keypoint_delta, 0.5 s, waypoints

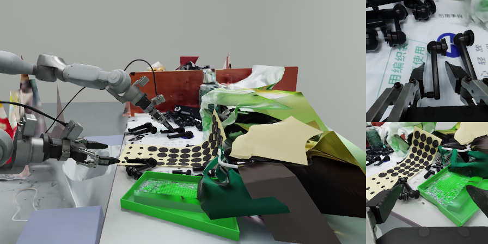R -189 375 825, 82 30 48, 50 2 -87, 100. L -49 485 1320, 68 73 4, 22 -15 -96, 32. Camera 505, 0 32 95, 100 0 0

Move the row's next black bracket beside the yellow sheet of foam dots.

L503503502493504530507495470
